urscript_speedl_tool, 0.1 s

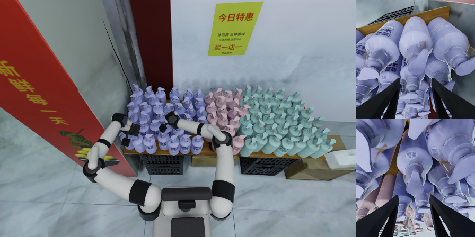R -3 1067 631, 28 94 19, -56 0 83, 47. L -281 1061 566, 5 97 22, -97 0 24, 48. Camera 1308, 0 85 53, 100 0 0

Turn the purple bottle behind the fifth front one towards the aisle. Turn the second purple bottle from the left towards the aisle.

speedl(in_tool([0.000, 0.000, 0.000, 0.00, 0.00, 0.00]), a=5) # right
rq_move(116) # right
speedl(in_tool([0.008, -0.009, 0.001, 0.05, -0.04, 0.04]), a=5) # left
rq_move(117) # left
